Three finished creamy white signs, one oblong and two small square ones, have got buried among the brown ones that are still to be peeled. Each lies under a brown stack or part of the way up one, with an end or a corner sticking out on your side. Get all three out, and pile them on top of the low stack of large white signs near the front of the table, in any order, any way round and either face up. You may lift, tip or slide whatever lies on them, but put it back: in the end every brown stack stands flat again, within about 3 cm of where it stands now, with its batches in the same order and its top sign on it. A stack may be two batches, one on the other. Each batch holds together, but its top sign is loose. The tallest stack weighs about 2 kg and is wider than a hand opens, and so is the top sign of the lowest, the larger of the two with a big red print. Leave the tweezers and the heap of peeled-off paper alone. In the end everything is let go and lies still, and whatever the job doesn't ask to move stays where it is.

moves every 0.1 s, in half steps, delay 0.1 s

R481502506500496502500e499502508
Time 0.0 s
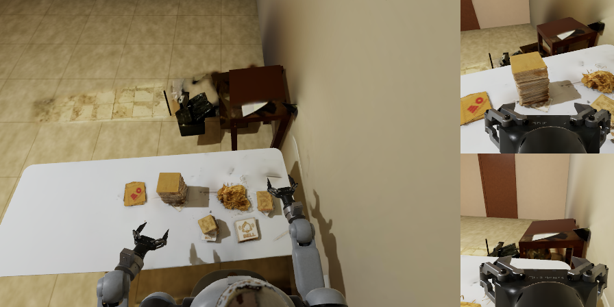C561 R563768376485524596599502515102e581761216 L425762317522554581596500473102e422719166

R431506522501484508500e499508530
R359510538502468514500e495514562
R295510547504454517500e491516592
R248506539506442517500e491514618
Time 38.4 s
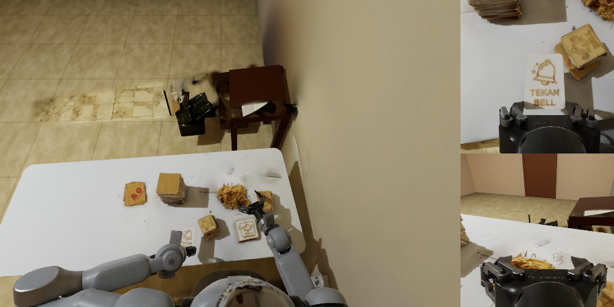C561 R526790359464538585593506536101e584759212 L452790297502596528600500493072e368688250

R588516472491532493500e501484456
R578514471493528493500e502484462
R568514470493524495500e504486468
R553510474493520495500e503488474
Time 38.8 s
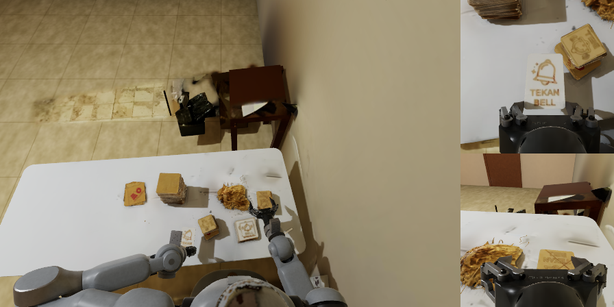C561 R545794353488546588599502512101e585756203 L452790297502596528600500493072e368688250

R540506480494514495500e500492482
R519502488498506498500e501494488
R509502495e501498494
hold
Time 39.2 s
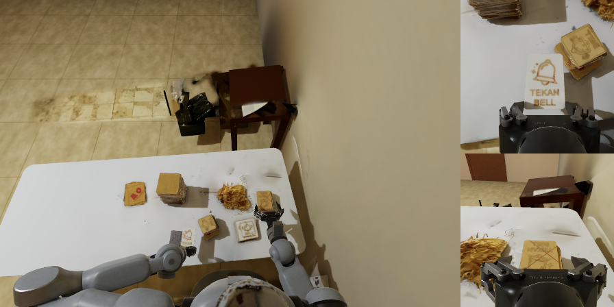C561 R550795350495548588600500506101e585755200 L452790297502596528600500493072e369689252

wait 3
L529500507500514500490
L556498517500530500490
L568496524500538500490
L563496527502538500490
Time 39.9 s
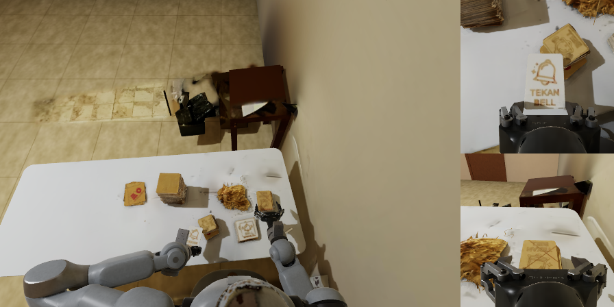C561 R550795351495548588600500506101e585755200 L460790299506596527598500478072e371693257

L565496528502536500490
L566498526502536500490
L565498528502536500490
L565500528500538500490
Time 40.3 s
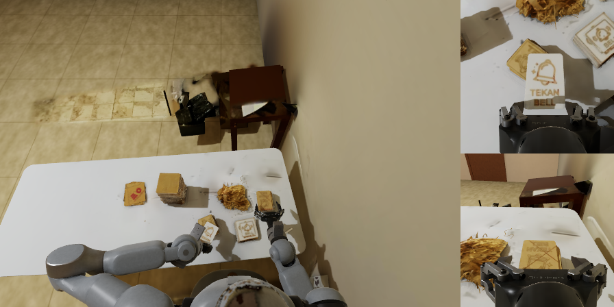C561 R551795351495548588600500506101e585755200 L476790304514596524586501449072e378700272

L567500528500538500490
L564504523500536500490
L558508523500538502490
L556510524502538504490e572410607
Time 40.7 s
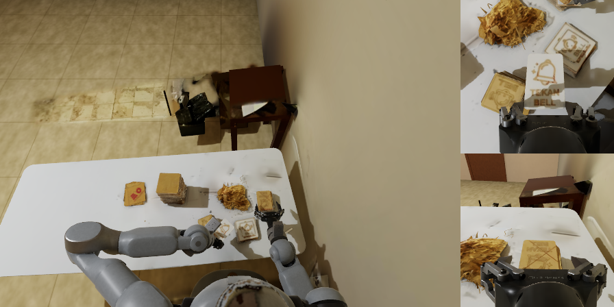C561 R551795351495548588600500506101e585755200 L492789309522596519568499427072e389694291

L553510526502538504490
L553510526502536504490
L553514526502536502490e589428569
L555518526500538502490e592434561
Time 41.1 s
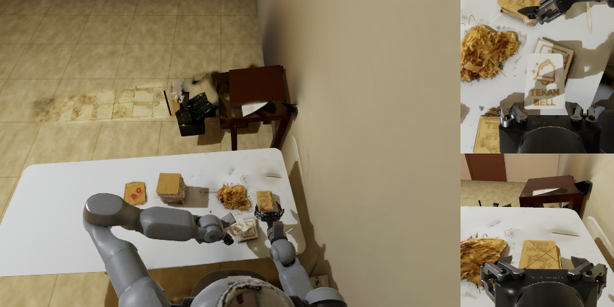C561 R551795351495548588600500506101e585755200 L507790313527595513545500411072e404680308

L543536525500526504490
L533548524502514504490
L517540508500508502490e554488524
L507538505e550478520
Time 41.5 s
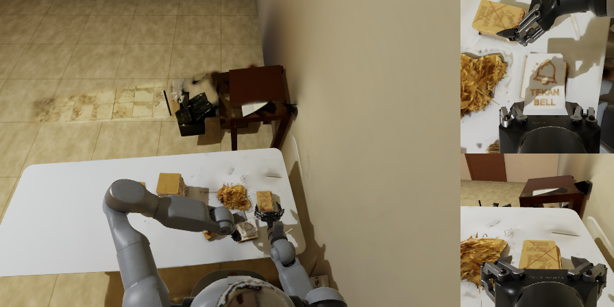C561 R551795351495548588600500506101e585755200 L516795316528595510532500405072e417676316

L501538506
L498540500
L500534500e539490513
L498528500e545476513
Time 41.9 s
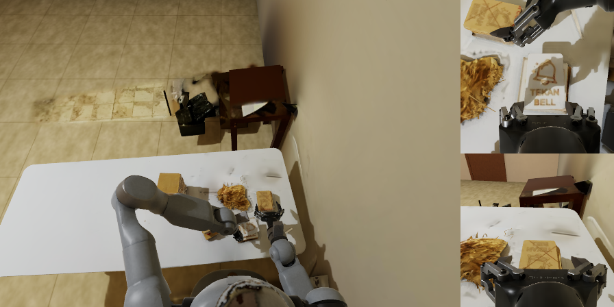C561 R551795351495548588600500506101e585755200 L518802317528595510531500405072e425674319

L494518501
L492518501
L492518499e527486507
L492520497e531482508
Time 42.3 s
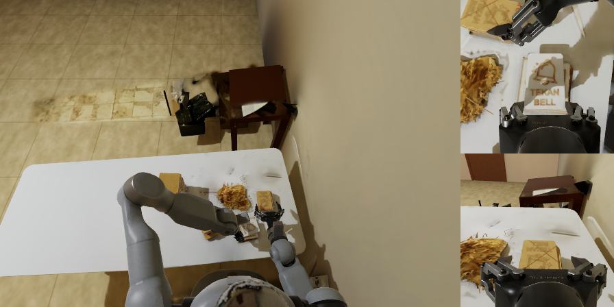C561 R551795351495548588600500506101e585755200 L519805318528595510531500405072e430672320

L490518501
L490518499
L492514497
L492510497
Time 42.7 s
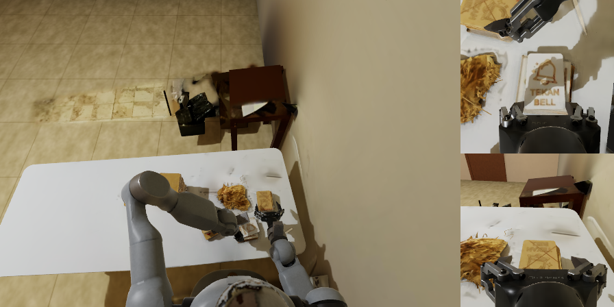C561 R551795351495548588600500506101e585755200 L519807318528596510531500405072e434670321

L492508497e510496501
L492508497e510496501
L492504499
L496502500
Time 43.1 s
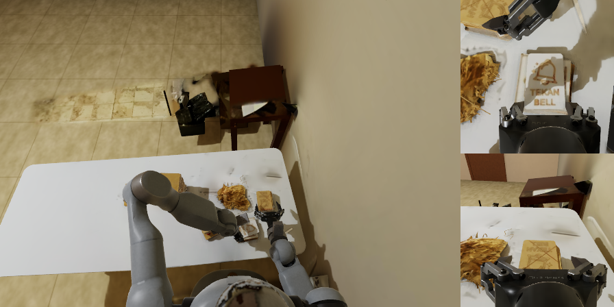C561 R551795351495548588600500506101e585755200 L518808317528596510531500405072e435670321

L496502500
L496502500
hold
hold
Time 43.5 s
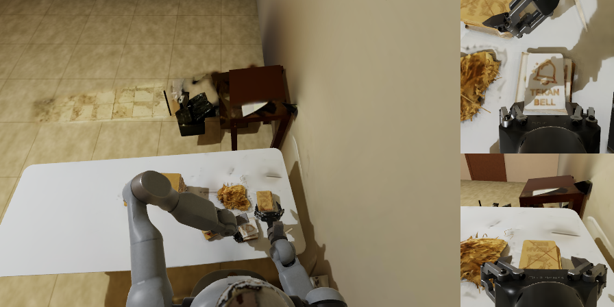C561 R551795351495548588600500506101e585755200 L518808317527596510531501405072e435670321

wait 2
L500500498500500500515
L500500498500500500515
L500500500500500500513
L500500500500500500505
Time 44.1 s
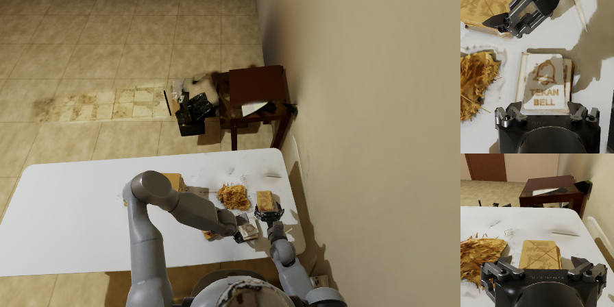C561 R551795351495548588600500506101e585755200 L518808317528596510532500405085e435669321

hold
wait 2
L504476502
L506452505
L513454510505490493500
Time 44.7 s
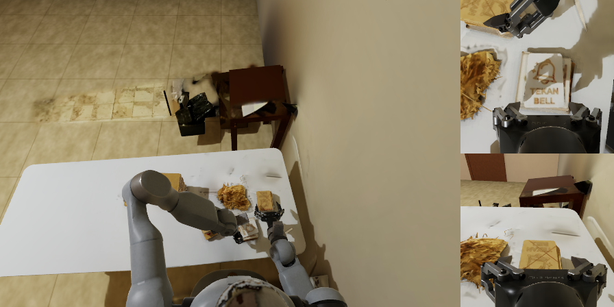C561 R551795351495548588600500506101e585755200 L517804318526596509532501405086e434668321

L521470510508482485500
L518486504508476483500
L521486506510474479500
L524488505510474479500
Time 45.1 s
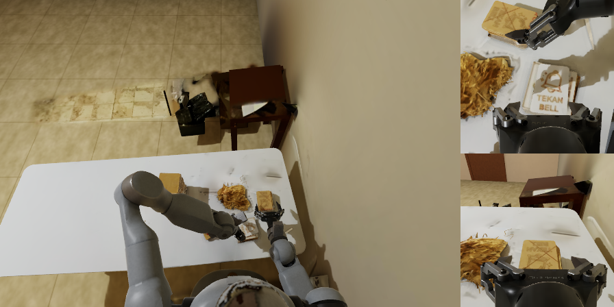C561 R551795351495548588600500506101e585755200 L520800321535591522547503412086e428670319

L523490507510472479500
L523490509510474481500
L519492506508480485500
L519490508508484487500e483542494
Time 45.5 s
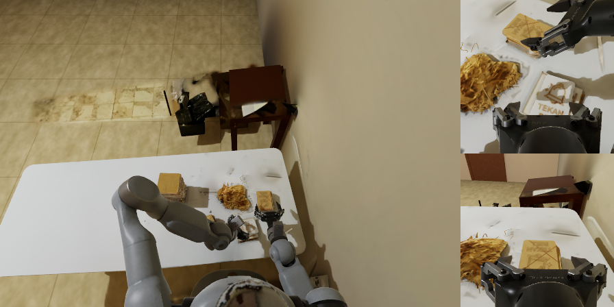C561 R551795351495548588600500506101e585755200 L522799323540585534562503421086e424676319

L513492506503490490500e485528494
L512494503503490490500
L515492510507486489500
L515494506505486489500
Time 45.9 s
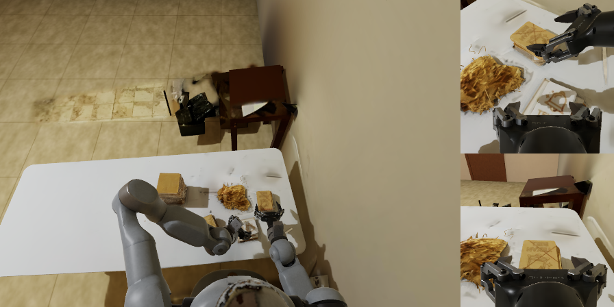C561 R551795351495548588600500506101e585755200 L523799325542580543570502429086e423683318

L515492506505488489500
L511492507503494494500
L506494501
L507492505
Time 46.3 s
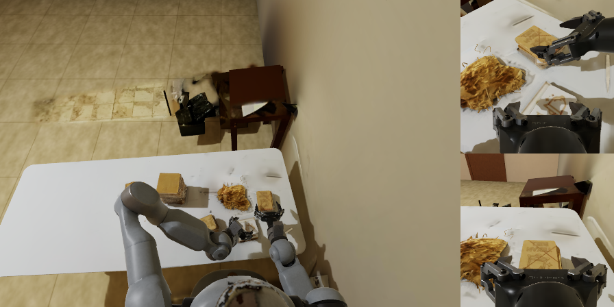C561 R551795351495548588600500506101e585755200 L524798325542578546573500432086e423686317

L507494505
L507494505
L504496502
hold
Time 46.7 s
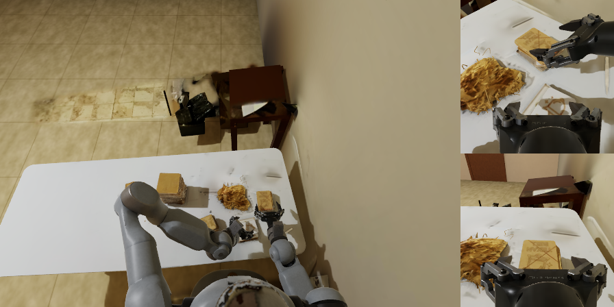C561 R551795351495548588600500506101e585755201 L525798325543578546573500432086e423686317

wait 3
R499518510498502500500e499506512
R497552528494504499500e498518538
R494562534492504501500e499520546
R496536520e499512526
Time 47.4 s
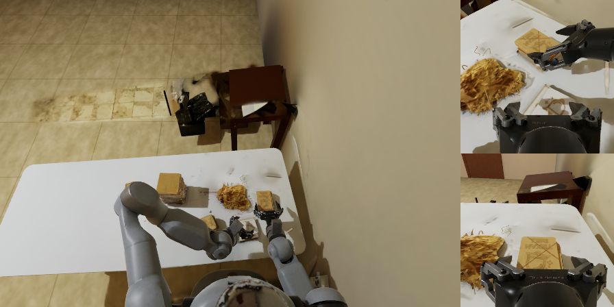C561 R551803354497551586600500503101e585757204 L525797325543578546573500432086e422686317

R497510506
hold
hold
hold
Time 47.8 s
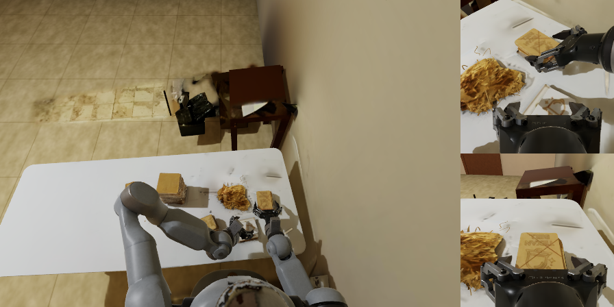C561 R550804355497551586600500503101e585758207 L525797325543578546573500432086e422686317

hold
hold
R500500500500500500460
R500500500500500500460
R500500500500500500460
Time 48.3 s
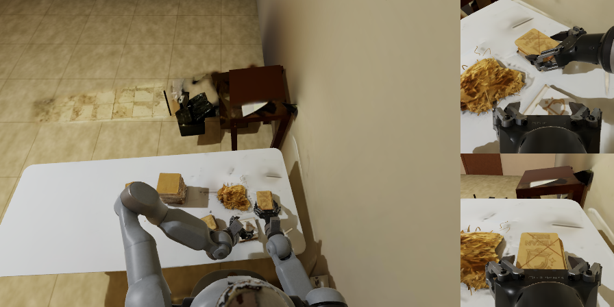C561 R550804355497551586600500503083e585758207 L525797325543578546573500432086e422686317

R500500500500498500460
R500500500500498500460
R500500500500500500460
hold
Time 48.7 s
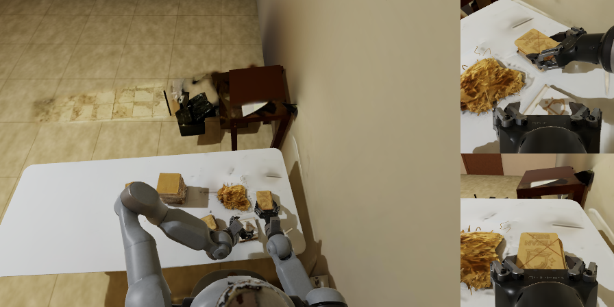C561 R550804355497551586600500504083e585758207 L525797325543578546573500432086e422686317

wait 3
R502492502e498500500
R504476504e494502499
R505468507e494502499
R503474508e496500500
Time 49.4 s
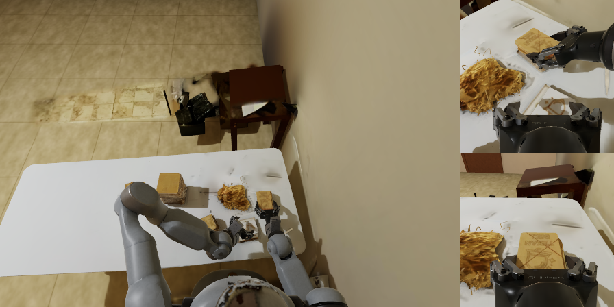C561 R551802355497552585600500503083e584758207 L525797325543578546573500432086e422686317

R502488504
R502492504
R502492504
R502492504
R500492504
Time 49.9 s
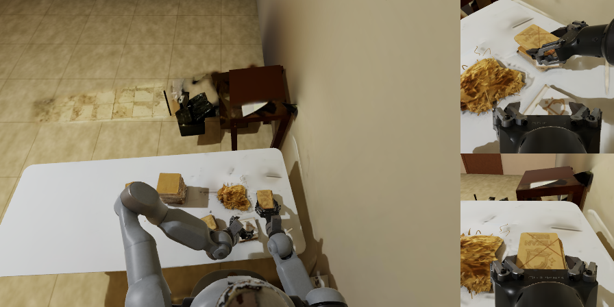C561 R551801356497552585600501503083e584758207 L525797325543578546573500432086e422686317

R500494502
hold
hold
hold
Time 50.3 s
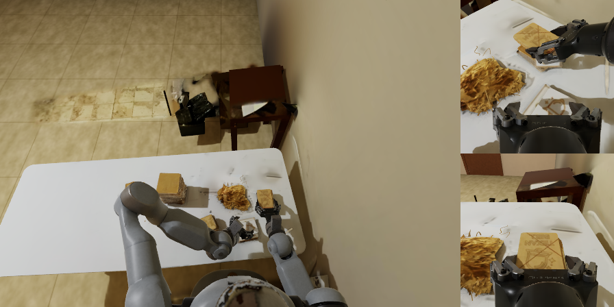C561 R551800356497551586600500503083e584758208 L525797325543578546573500432086e422686317

hold
R509498511502498498490e501502506
R528494537502494498490e501508524
R555490563502492498490e501514544
R574482575502494498490e502516557
R571484567500496500490e502514555
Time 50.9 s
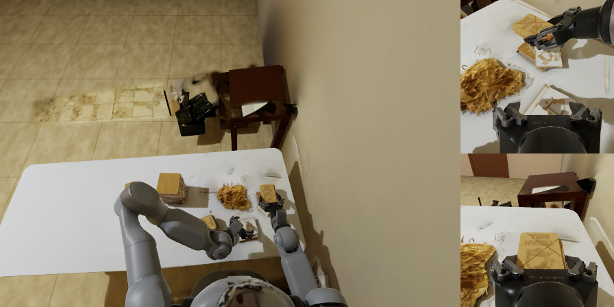C561 R559797366492550586600500509083e584760213 L525797325543578546573500432086e422686317

R551488544e502510538
R526496519e500504516
R506504503
R498504498
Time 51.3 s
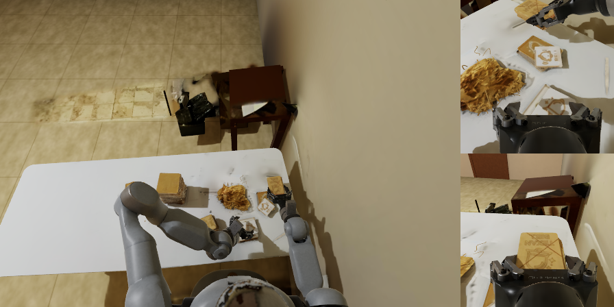C561 R565795372491550586600500510083e584761218 L525797325543578546573500432086e423686318

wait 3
L524508519
L546514536500498500500
L552510542
L550512542e530530505
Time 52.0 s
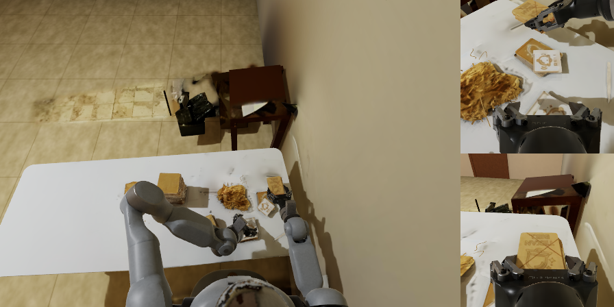C561 R565796372491550586600500510083e584761218 L531799329543578546574499433086e427688319

L550516542e528536503
L548514540502498498500
L538510535
L531510526
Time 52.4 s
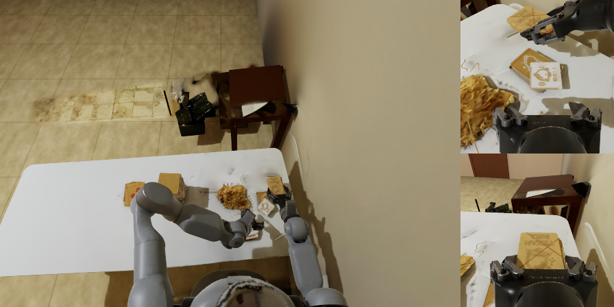C561 R565796372491550586600500510083e584761218 L541802337542578547574500433086e433694320

L526510521e510528497
L520510516e505532494
L514508516
L511502513
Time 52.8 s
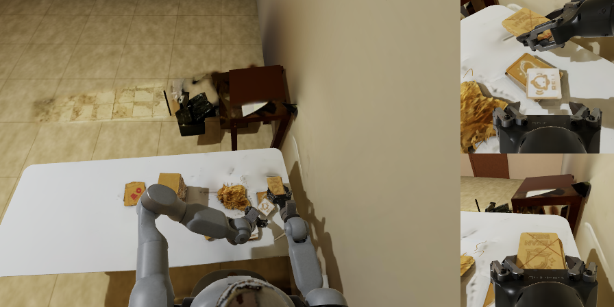C561 R565796372491550586600500510083e584761218 L544805341542578547575500433086e435698319

L511504507
L510508503e499524494
L509508505e497528492
L507508509
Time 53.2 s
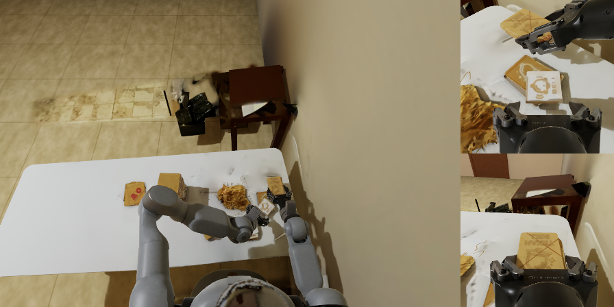C561 R565796372491550586600500510083e584761218 L546806342543578546574500433086e436700319

L507506513
L507504507
L506500501e498514496
L504498498e496512496
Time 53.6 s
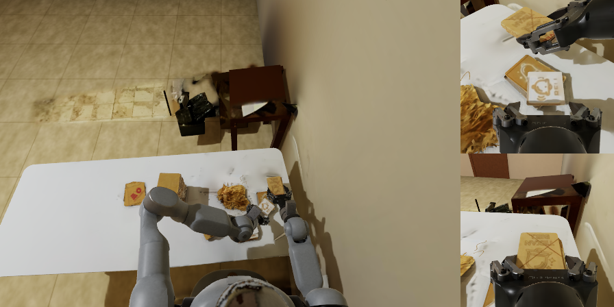C561 R565796372491550586600500510083e584761218 L547807343542578547574500433086e436702318

hold
hold
hold
L502498502500498500460
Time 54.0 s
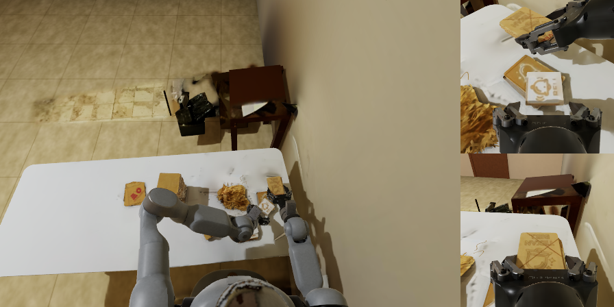C561 R565796372491550586600500510083e584761218 L547807343542578547574500433086e436704318

L504500502500498500460
L504500500500500500460
L502502500500500500460
L500502500500500500460
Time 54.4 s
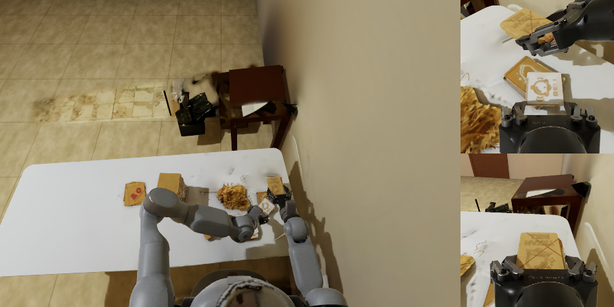C561 R565796372491550586600500510083e584761218 L547807343542577547575500434068e436704318

L500502500500500500460
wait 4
L496480496
L493458493
L476458477500514500490
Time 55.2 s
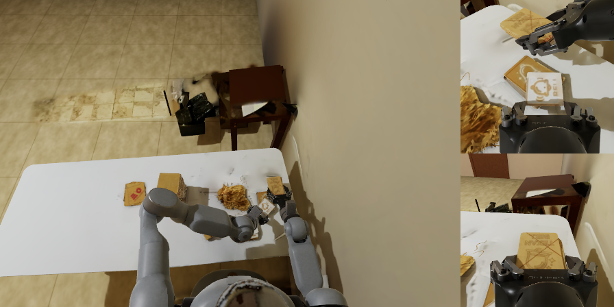C561 R565796372491550586600500510083e584761218 L547805343542578547575500434068e434703318

L458472459500526498490e425474485
L460494465500520502490e441490485
L459504457498518502490
L456500449500526500490
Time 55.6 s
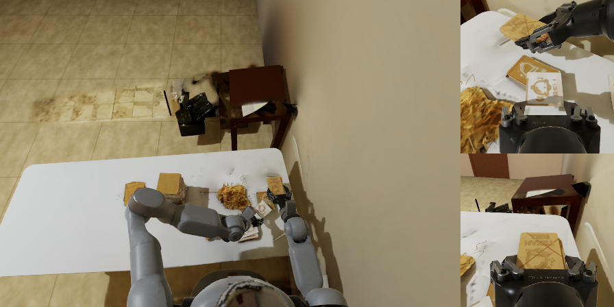C561 R565796372491550586600500510083e584761218 L541800337549577541565500424068e424698316

L448506460500520504490
L455502457498520502490
L451498450500526500490
L448504458500520502490e448482476
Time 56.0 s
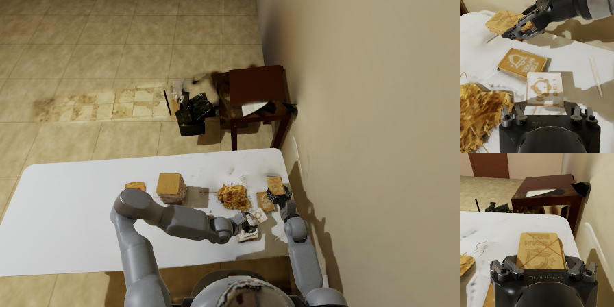C561 R565796372491550586600500510083e584761218 L532800328556577532550500413068e414693312

L458504459498518502490e456488477
L464504462498520502490
L463504468500518502490
L470502476500512502490
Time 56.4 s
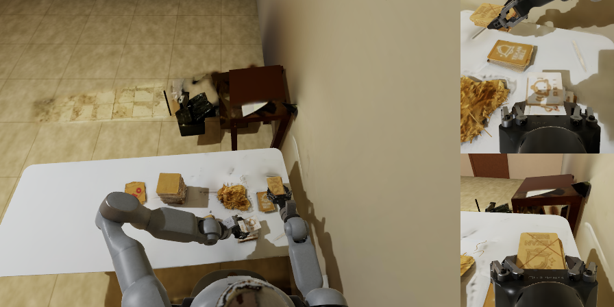C561 R565796372491550586600500510083e584761218 L525800321559577524537500407068e406689309

L480510482498506500490
L485516486500504500490
L485520490
L487514492498502502490
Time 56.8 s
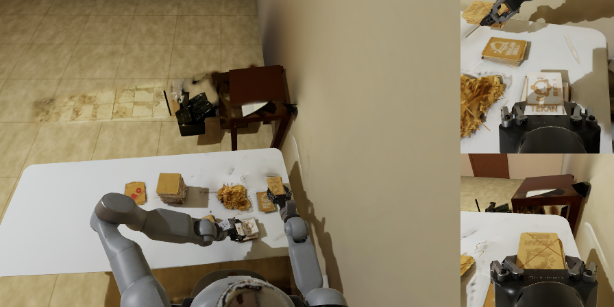C561 R565796372491550586600500510083e584761218 L523801319560577522534500406068e404688307

L490512497
L492514499e495512493
L494516497e496516496
L498512500
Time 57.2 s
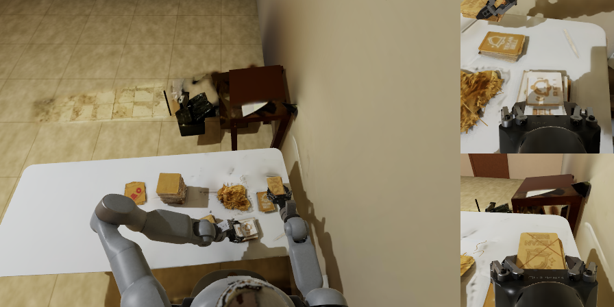C561 R565796372491550586600500510083e584761218 L521805318560578520533499406068e404690307

L501506506
L504502502
hold
hold
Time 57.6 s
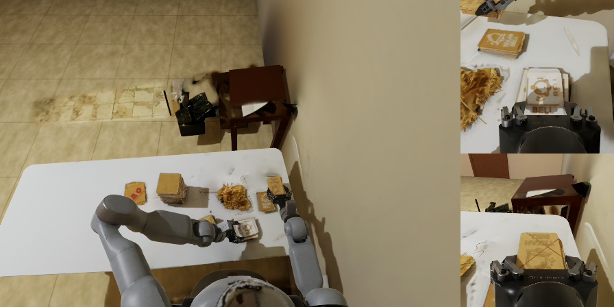C561 R565796372491550586600500510083e584761218 L521806318560578520533499406068e404691307

hold
L500500500500500500515
L500500500500500500515
L500500500500500500513
L500500502502500500505
